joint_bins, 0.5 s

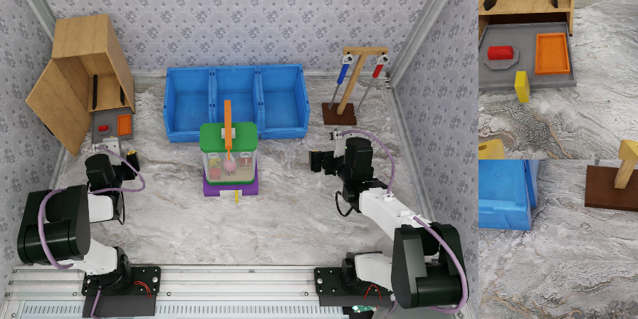R joints 4 70 26 10 -1 -2, 345 -275 109, 82 8 -57, 12 -99 2, 94. L joints 8 86 15 46 2 1, 352 356 77, 90 11 -42, 12 -99 -1, 64. Camera -153 -5 943, 49 0 -87, 0 -100 0

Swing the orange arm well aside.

148 100 155 68 132 129 146 98 61 119 66 104 122 174
